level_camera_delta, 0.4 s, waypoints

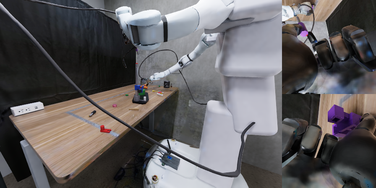R 31 258 1402, 1 49 87, 98 15 -10, 85, tips -35 -114 246, -33 -216 246, -5 -143 145, 21 -138 143, 37 -147 131. L -41 -152 918, 27 86 44, -47 -28 84, 13, tips -39 155 227, -40 180 226, -20 155 132, 0 156 130, 15 166 116. Camera 294, 0 26 97, 100 0 0

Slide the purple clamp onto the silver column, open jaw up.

R501503505500501500502t500500500i500501500m500500500r500500500l500500500 L500500499500500500487t500500500i500500500r500500500
